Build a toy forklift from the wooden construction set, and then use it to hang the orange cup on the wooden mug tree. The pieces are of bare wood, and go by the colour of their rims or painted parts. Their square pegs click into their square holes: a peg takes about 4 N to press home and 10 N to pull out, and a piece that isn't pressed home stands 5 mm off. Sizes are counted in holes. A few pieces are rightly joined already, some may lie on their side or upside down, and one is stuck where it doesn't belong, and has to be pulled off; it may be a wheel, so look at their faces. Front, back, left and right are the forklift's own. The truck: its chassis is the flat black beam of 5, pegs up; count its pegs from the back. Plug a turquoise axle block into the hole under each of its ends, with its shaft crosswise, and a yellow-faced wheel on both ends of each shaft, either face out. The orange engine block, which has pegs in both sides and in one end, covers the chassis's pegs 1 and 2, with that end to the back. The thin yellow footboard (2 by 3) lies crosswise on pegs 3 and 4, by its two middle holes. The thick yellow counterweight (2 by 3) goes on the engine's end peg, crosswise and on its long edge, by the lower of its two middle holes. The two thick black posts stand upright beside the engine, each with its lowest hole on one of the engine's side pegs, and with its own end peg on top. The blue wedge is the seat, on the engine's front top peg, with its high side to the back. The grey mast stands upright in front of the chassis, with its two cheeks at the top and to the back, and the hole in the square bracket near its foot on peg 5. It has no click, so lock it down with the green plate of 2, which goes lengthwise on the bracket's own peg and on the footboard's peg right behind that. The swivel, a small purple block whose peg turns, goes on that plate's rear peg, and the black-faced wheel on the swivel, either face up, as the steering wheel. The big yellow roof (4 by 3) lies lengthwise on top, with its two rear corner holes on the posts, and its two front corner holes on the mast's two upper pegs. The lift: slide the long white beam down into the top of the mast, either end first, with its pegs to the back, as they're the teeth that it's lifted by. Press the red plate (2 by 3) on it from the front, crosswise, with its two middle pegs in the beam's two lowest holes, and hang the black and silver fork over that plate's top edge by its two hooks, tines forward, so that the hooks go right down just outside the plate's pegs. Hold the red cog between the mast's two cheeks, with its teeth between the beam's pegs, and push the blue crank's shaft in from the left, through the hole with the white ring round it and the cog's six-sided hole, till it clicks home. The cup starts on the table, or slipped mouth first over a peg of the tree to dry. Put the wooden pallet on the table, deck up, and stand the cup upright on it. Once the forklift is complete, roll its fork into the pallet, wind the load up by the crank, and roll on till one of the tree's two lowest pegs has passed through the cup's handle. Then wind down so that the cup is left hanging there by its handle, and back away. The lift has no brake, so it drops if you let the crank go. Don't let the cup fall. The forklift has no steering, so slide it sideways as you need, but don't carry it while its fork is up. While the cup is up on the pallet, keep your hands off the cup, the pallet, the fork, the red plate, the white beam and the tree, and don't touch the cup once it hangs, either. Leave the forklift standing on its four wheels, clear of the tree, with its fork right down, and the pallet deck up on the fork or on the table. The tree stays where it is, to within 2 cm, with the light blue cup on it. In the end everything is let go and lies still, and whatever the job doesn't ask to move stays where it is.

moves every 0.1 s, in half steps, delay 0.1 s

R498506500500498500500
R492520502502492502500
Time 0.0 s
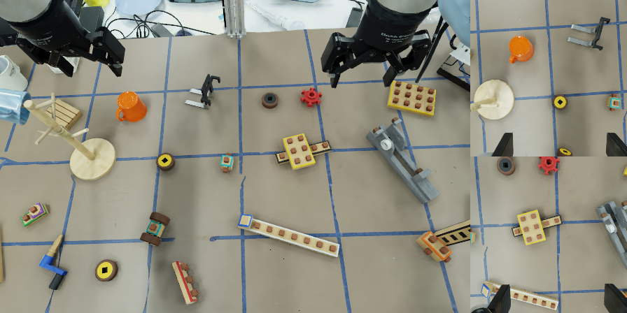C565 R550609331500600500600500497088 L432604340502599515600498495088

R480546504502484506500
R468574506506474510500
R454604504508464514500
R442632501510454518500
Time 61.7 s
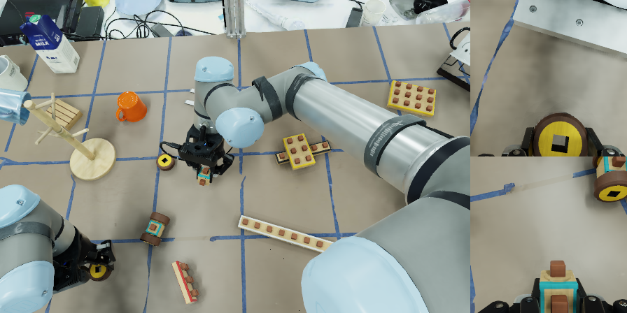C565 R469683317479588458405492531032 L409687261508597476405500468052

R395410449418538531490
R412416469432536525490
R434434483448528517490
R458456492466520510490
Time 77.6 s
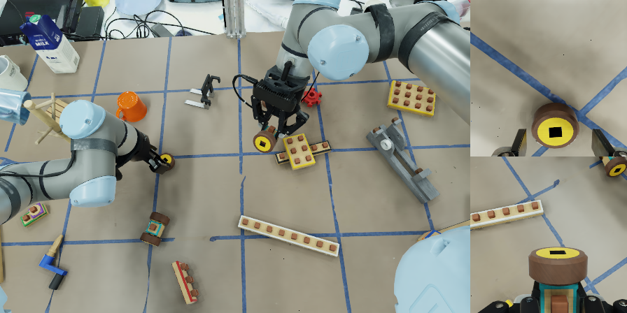C565 R513656332474588461415498552032 L439689336520596517436500577065

L506520498
L506518498
L506516498
L504516498
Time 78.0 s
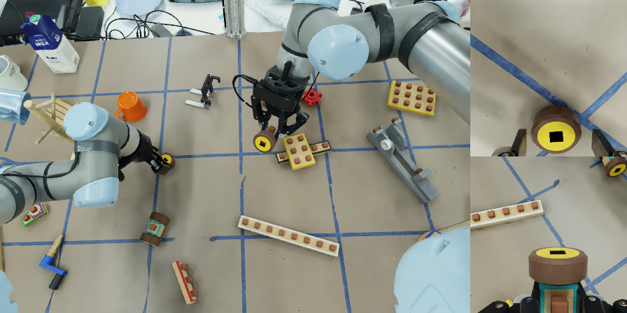C565 R513656332474588461415498552032 L439691336520596517436500577065

L504514498
L504514498
L504512498
L504512498
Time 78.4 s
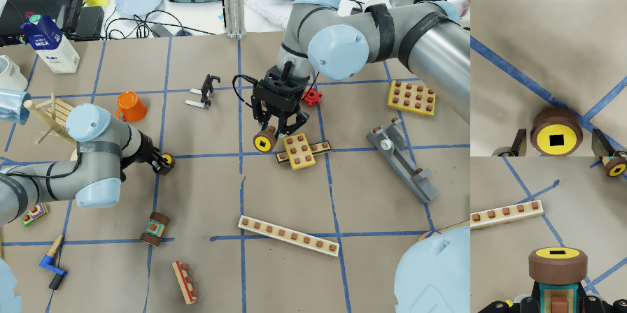C565 R513656332474588461415498552032 L440692336520596517436500577065

L504510498
L504510498
L504510498
L504510498
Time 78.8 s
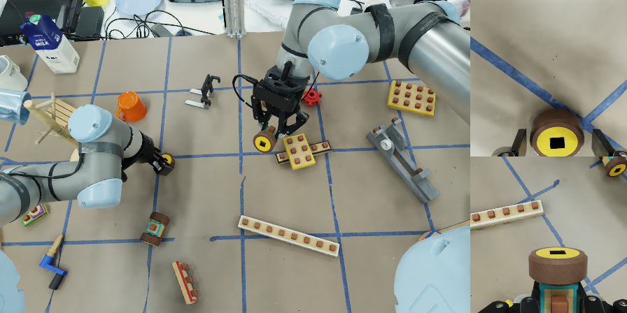C565 R513656332474588461415498552032 L440693336520596517436500577065

L504510498
L502510498
L502510498
L502510498
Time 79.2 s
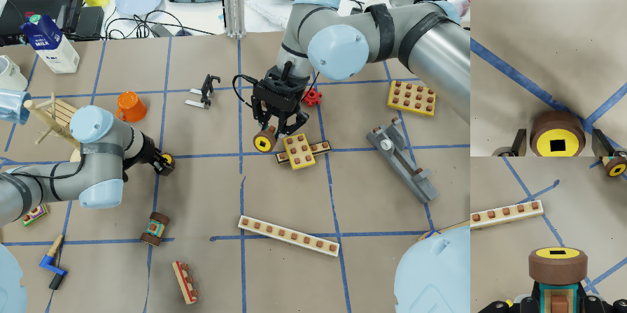C565 R513656332474588461415498552032 L440694336520596517436500577065

L502508498
L502506498
L502504496
L502502496
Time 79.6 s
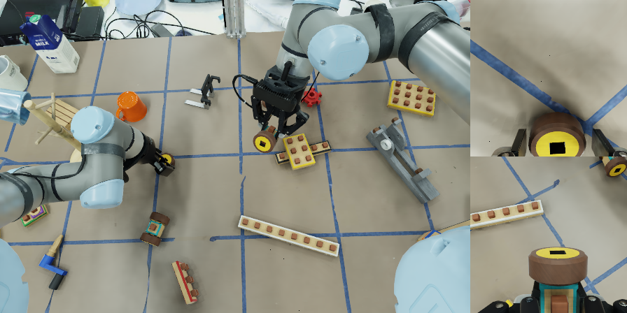C565 R513656332474588461415498552032 L440695336520596517436500577065

L502502496
hold
hold
hold
hold
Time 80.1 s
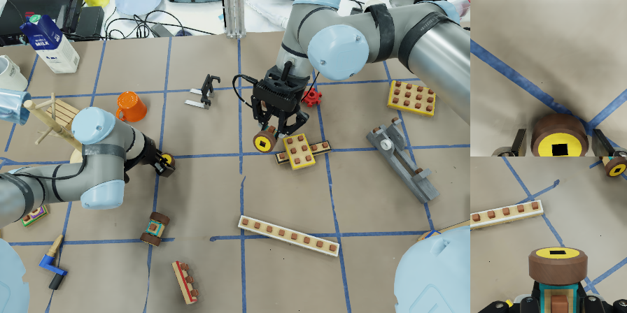C565 R513656332474588461415498552032 L441695336520597516436500577065

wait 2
L500498502500500500460
L500498502500500500460
L500498502500500500460
hold
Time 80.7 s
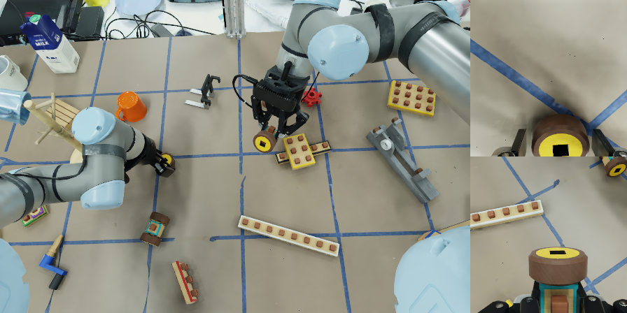C565 R513656332474588461415498552032 L441695336520597516436501577062

L500498502500500500460
L500498502500500500460
L500500502500500500460
L500500500500500500460
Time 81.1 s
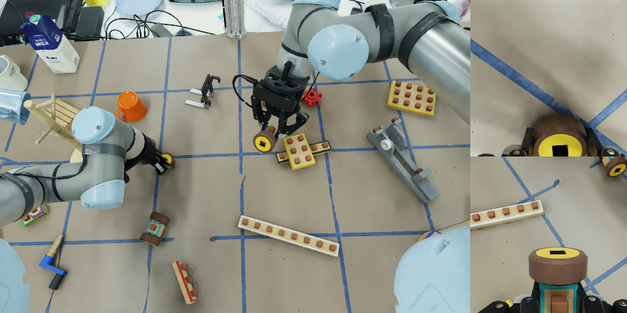C565 R513656332474588461415498552032 L441695336520597516436501577052

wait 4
L500466500
L500432498
L500384500
L500348500
L500326500
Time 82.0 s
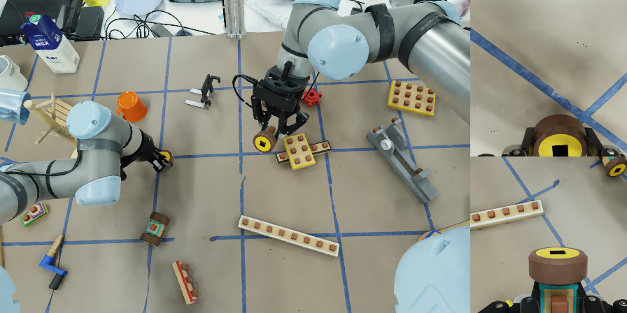C565 R513656332474588461415498552032 L441689336520597516436501577052

L500360500
L500352500
L500346500
L500330500
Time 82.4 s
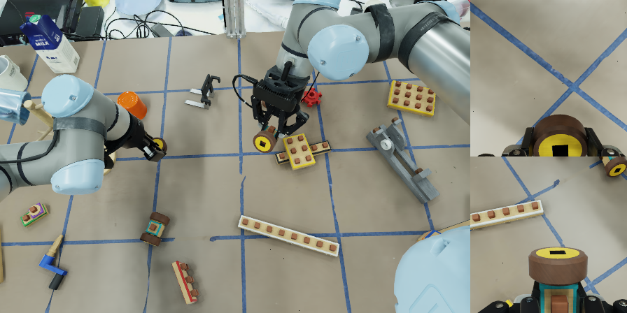C565 R513656332474588461415498552032 L441670336520597516436501577052

L500316500
L500356498
L500350498
L500394498
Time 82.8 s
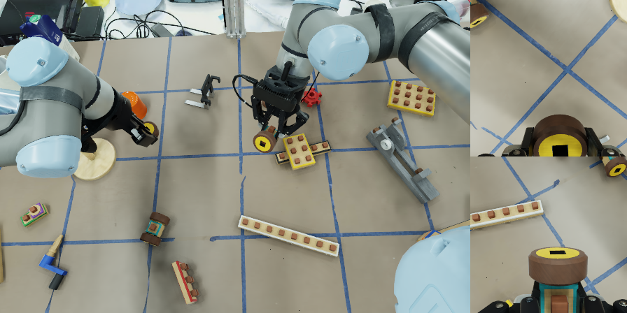C565 R513656332474588461415498552032 L441650336520597516436501577052

L500424498
L500456500
L500476500
L500488500
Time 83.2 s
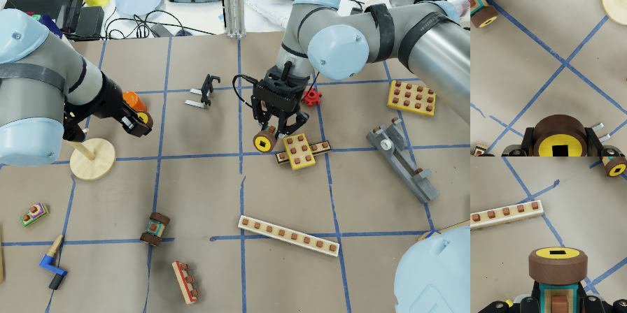C565 R513656332474588461415498552032 L441640336520597516436501577052

L500492500
L498496500
hold
hold
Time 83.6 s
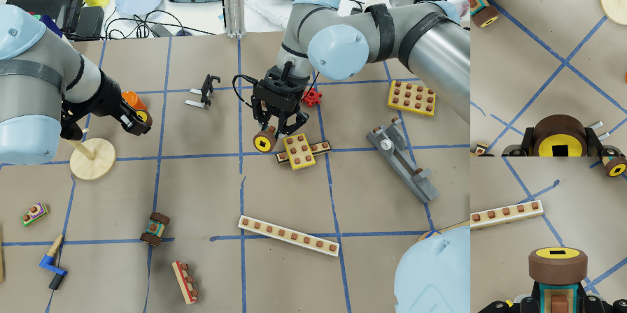C565 R513656332474588461415498552032 L441639336520597516436501577052

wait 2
L492500494500494500490
L474496478496482502490
L448492453492462504490
L419490425488440504490
L397488397486420506490
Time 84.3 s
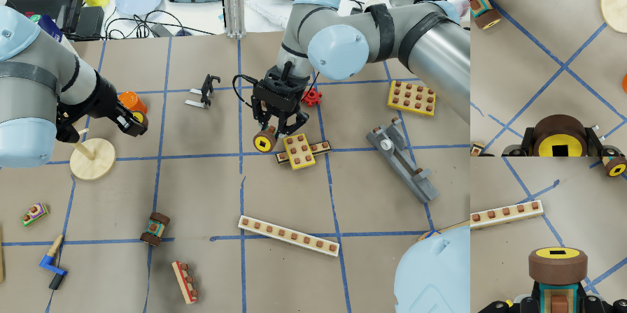C565 R513656332474588461415498552032 L438638334518597516431501572052

L385490377484406508490
L383494365484400508490
L391498365486402508490
L407502379488412508490
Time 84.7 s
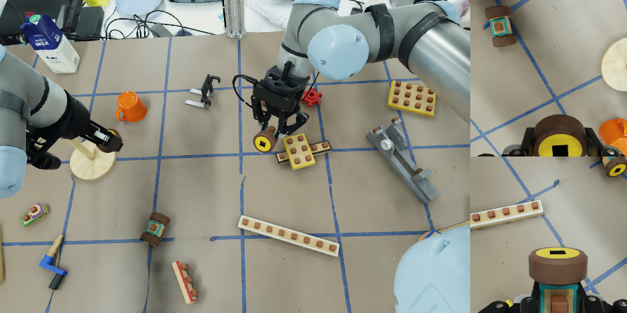C565 R513656332474588461415498552032 L424636321510598516410502543052

L429504405492432506490
L453504434494454504490
L474504460496472502490
L486504478498486500490
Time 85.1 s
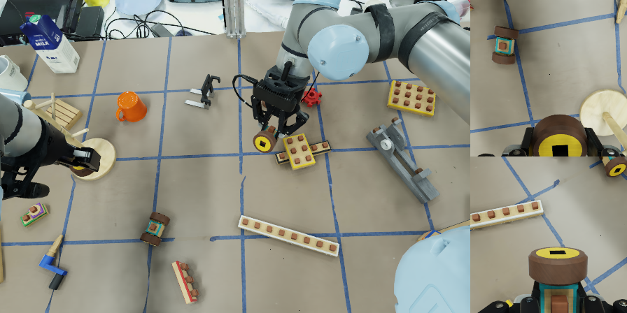C565 R513656332474588461415498552032 L415636309502599514401500514052

L494504490498492500490
L498504494
L500504496
hold
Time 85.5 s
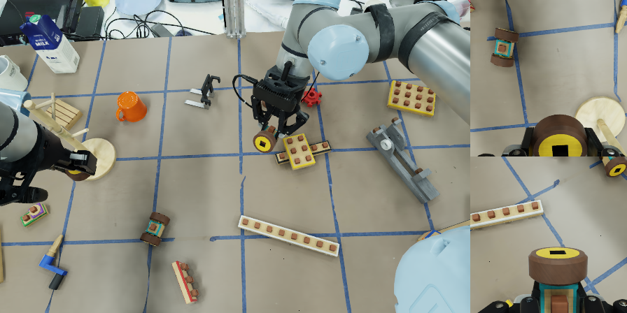C565 R513656332474588461415498552032 L414636307501599513400500509052

hold
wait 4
R490502502506494500490
R460504508520474502490
R416506517542444502490
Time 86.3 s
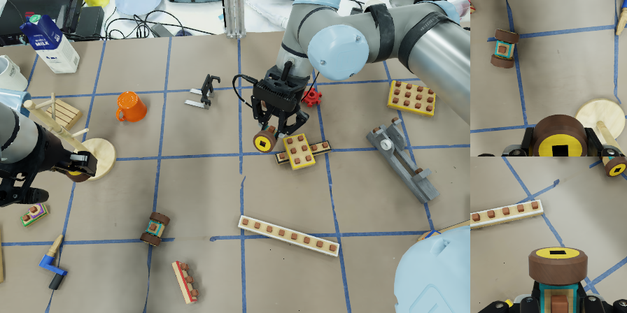C565 R512656332474589462414498552032 L414637306501599513400500508052

R362500521564412503490
R308488522584384503490
R264470516596366503490
R238450503602360501490
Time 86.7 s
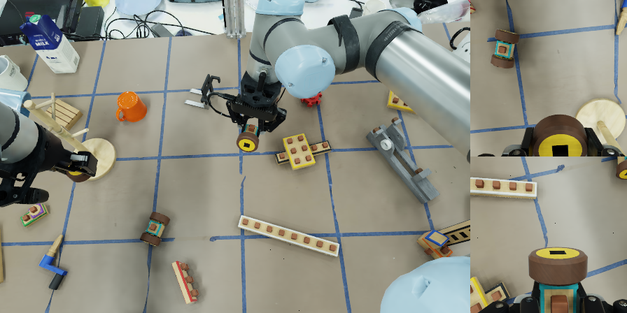C565 R498657334483596477403488520032 L414637306501599513400500509052

R292454496578392501490
R296442482574400499490
R318440472566414499490
R348448472554430499490
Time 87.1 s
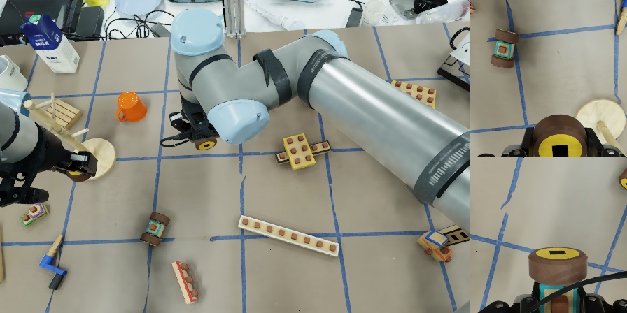C565 R471651335487599506406490466032 L414637306501599513400500509052

R392460477538452500490
R434476483522470498490
R466490488512484498490
R482496494506492498490
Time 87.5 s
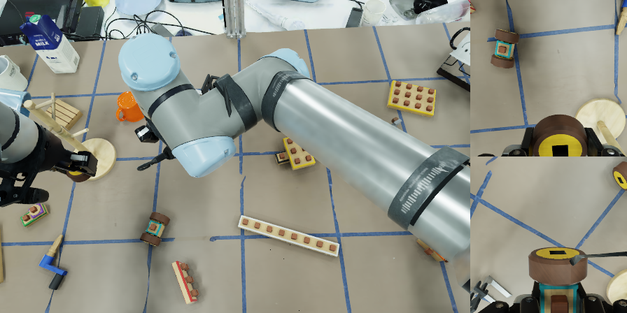C565 R457646332484597520417498444032 L414637306501599513400500509052

R490498498
R494500498
hold
hold
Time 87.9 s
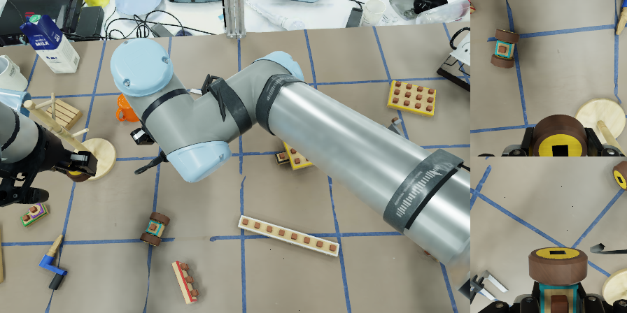C565 R455645331484596522418500442032 L414637307501599513400500509052

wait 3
L502496504498498498490
L508486516494494494490
L516472532486484486490
L527456552476474480490
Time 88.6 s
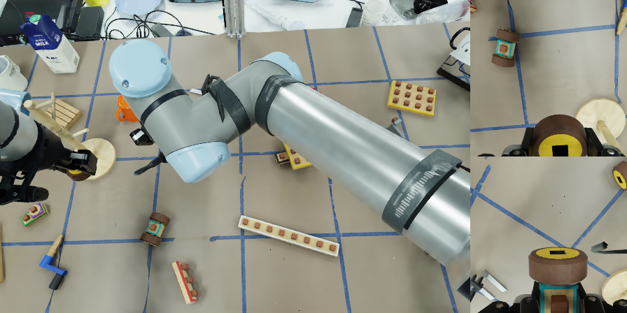C565 R455645331484596522418500442032 L414636307502599512400501507052

L539442568466464474490
L549432582456456470490
L555426587450450469490
L559424587446446471490
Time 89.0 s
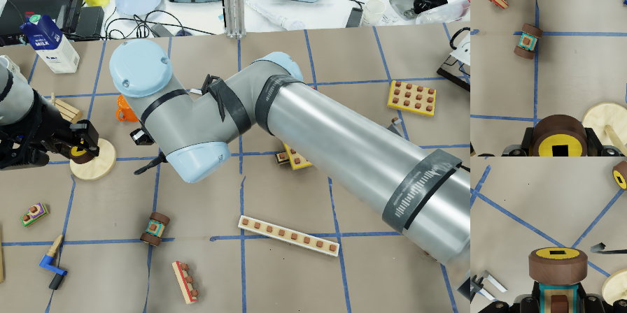C565 R455646331484596522418500442032 L418630315511599500401511493052

L559428583444446473490
L557434575446450479490
L549446562454458482490
L538460546464468488490
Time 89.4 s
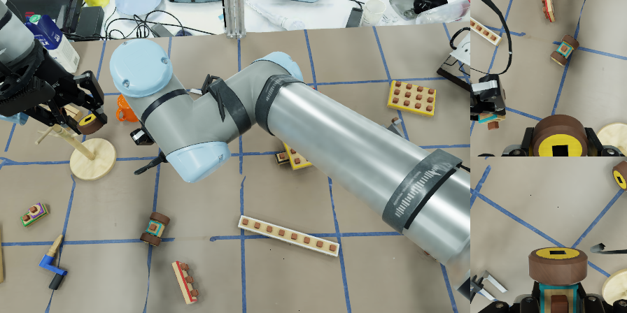C565 R455646331484596522418500442032 L425621325525595482407518468052

L526474530476480492490
L516486516486488496490
L508494508492494498490
L504498504
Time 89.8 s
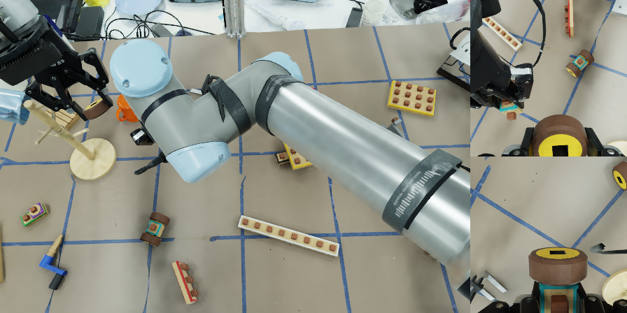C565 R455646331484596522418500442032 L428617329531592474412517457052

hold
hold
hold
hold
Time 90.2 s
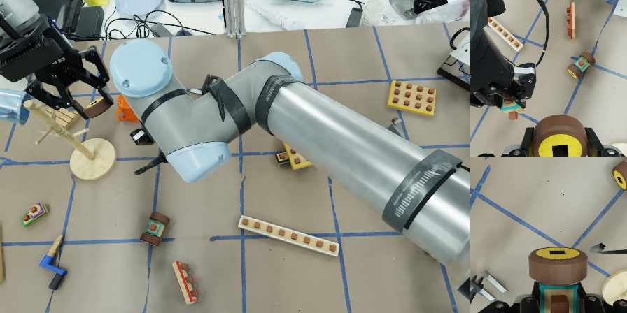C565 R455646331484596522418500442032 L429617330531591473412517455052

L506506502496500498490
L520524512484500492490
L540548524468500482490
L562574535450500475490
L580598545434498469490
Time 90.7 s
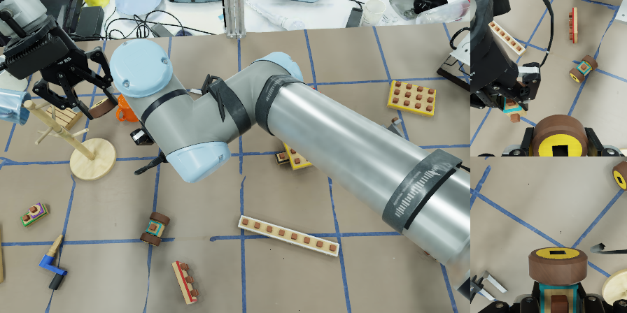C565 R455646331484596522418500442032 L431619331534588468413517454052

L592612547424498465490
L596616545422496467490
L588608539428496471490
L570588529442496479490
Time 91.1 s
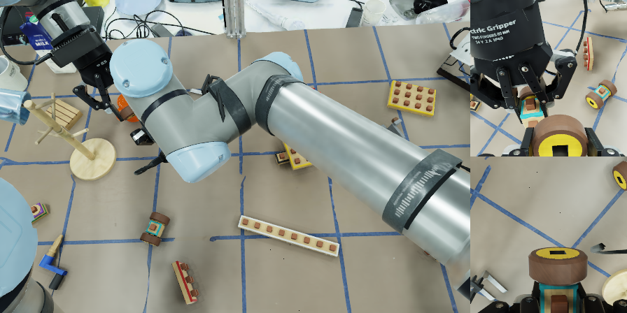C565 R455646331484596522418500442032 L441632337545570444415514449052

L548560520462496486490
L528536512478498492490
L514518506488498496490
L506508502494500498490
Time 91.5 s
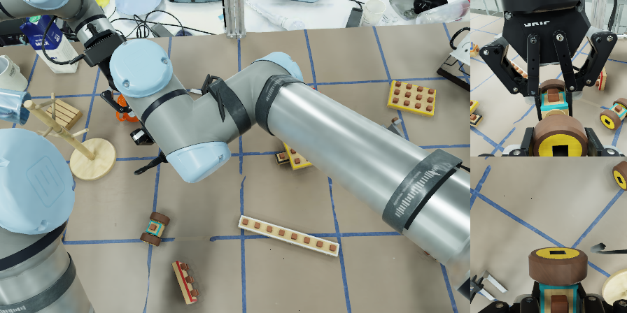C565 R455646331484596522418500442032 L448640339551554433417510445052

L502504502
hold
hold
hold
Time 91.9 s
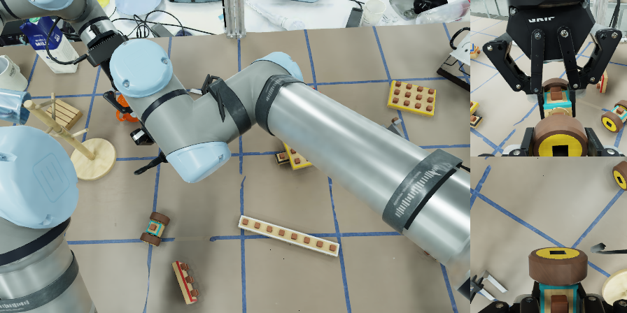C565 R455646331484596522418500442032 L449641340551553432417509445052

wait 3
L502500494504500496490
L504500488508502492490
L506500484510502488490
L506498484510502488490
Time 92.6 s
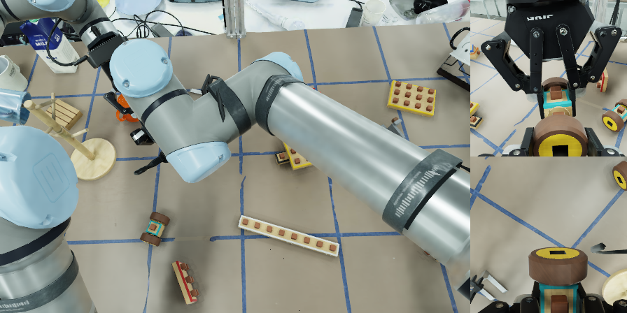C565 R455646331484596522418500442032 L449642339551553432417511446052

L504498488506502492490
L504498490504502494490
L504498492
L504500492
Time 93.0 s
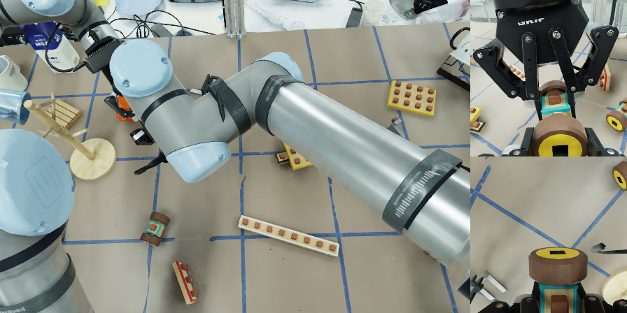C565 R455646331484596522418500442032 L450642338553552433417516447052

L504500492
L506500492
L506500490
L506498490
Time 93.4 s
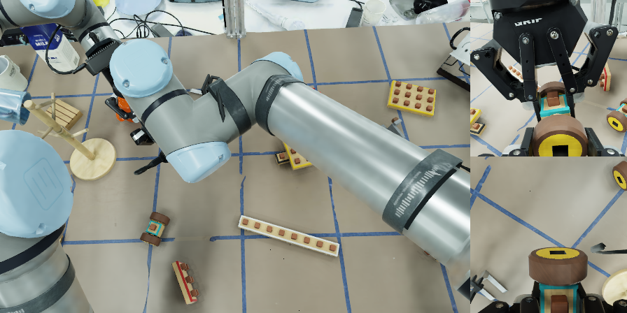C565 R455646331484596522418500442032 L450642337553552433417517447052

L506498490
L508498490
L508498490
R500498504 L500500500
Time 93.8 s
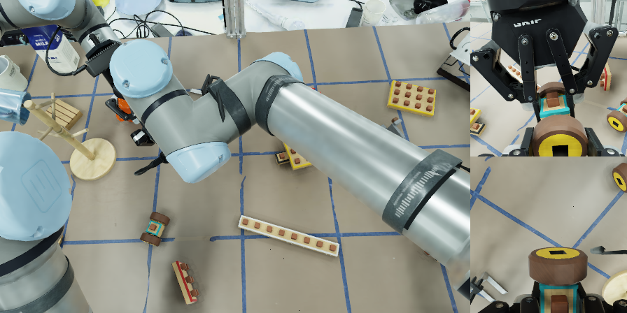C565 R455646331485596521418500442032 L450642336553553434417517447052

R498496504
R498496504
R498496504
R500498504
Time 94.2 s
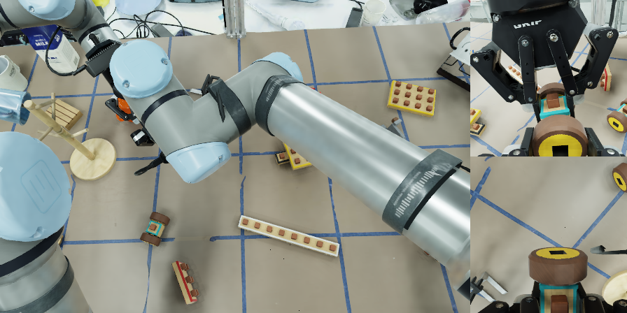C565 R455646331485596522418500442032 L450642336553553434417517447052

R500498504
R500498504
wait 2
L498500502
L496500504
L496500504
L496500504
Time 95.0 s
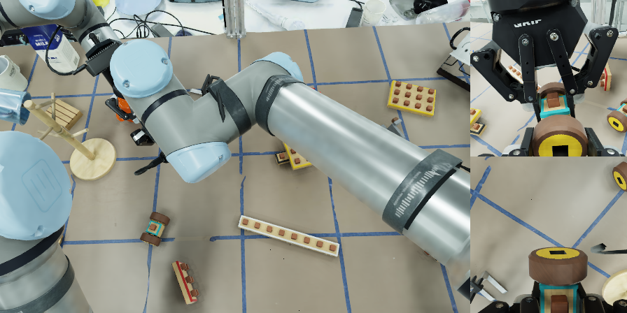C565 R455646331485596522418500442032 L450642337553553433417517447052

L496500502
hold
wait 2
L498498504508504490490
L498498506516508478490
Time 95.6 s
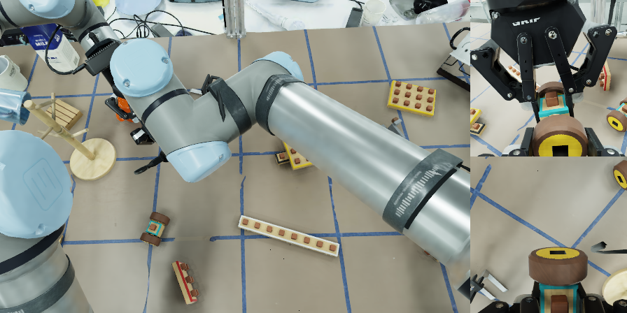C565 R455645332484596522418500442032 L450642337553552433417517447052

L498496508524510468490
L498494508530512460490
L498494508532514456490
L498490508534514454490
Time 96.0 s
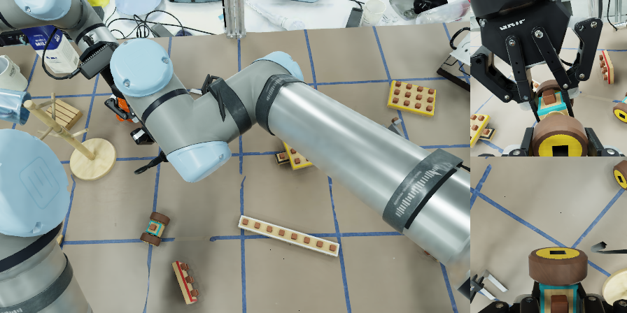C565 R455645332484596522418500442032 L449642338556551435418531453052

L502492504526512466490
L504494500518508476490
L506496496510504486490
L506498494506502494490
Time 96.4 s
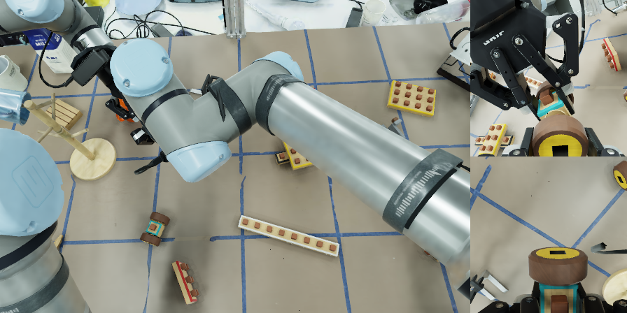C565 R455645332484596522418500442032 L449641339561549438421548461052

L506498492
L506500492
L506500492
L508500492
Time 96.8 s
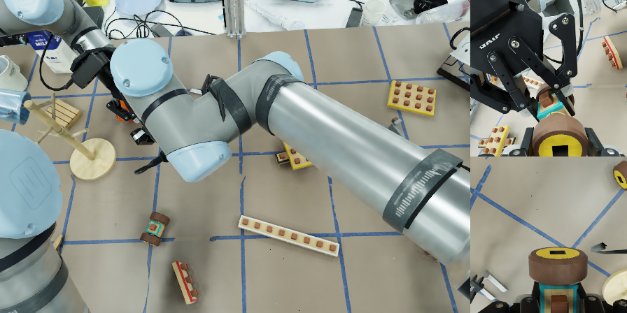C565 R455645332484596522418500442032 L450642338562549438422550462052

L508500492
L510498490
L510498490
L510498490
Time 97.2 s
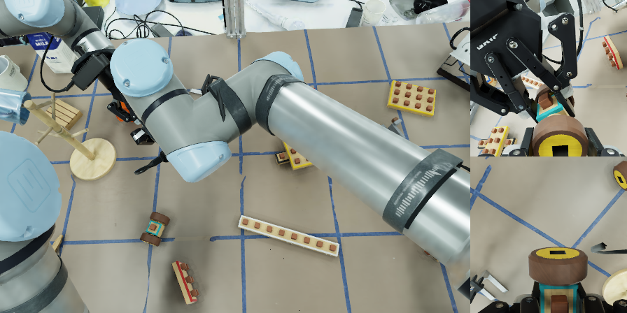C565 R455646332484596522418500442032 L450642337562549438422550462052

L508498492
L508498492
L510498490
L510498490
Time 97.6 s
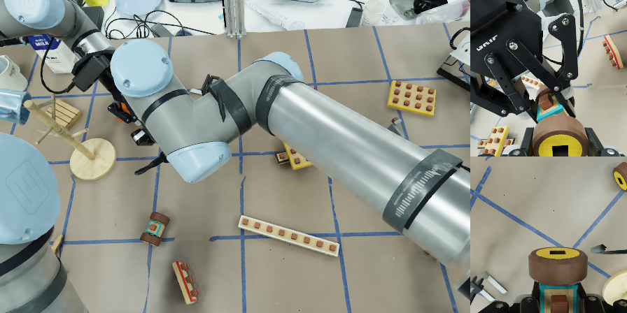C565 R455646331485596522418500442032 L450642337562550439422551463052

R498496502 L510498490
R498496502 L500500500
R498496504
R498496504
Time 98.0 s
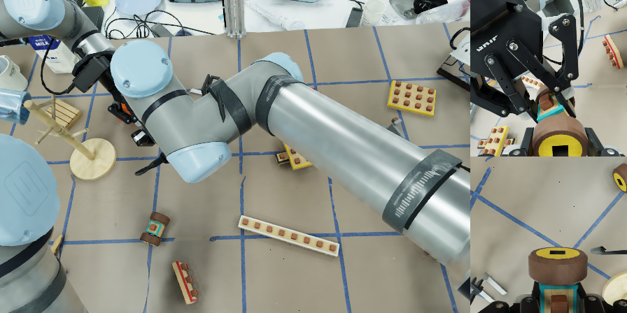C565 R455646331485597521418500442032 L451642336562550439422551463052

R498496504
R498496504
R498496502
R498496502
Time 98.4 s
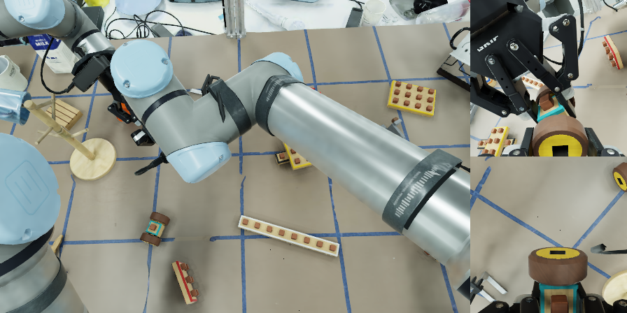C565 R455646331485596522418500442032 L450642337562549439422551463052

R500496502
R500496502
R500496502 L500500502
R500496502 L498500504
L498498504
L498498504
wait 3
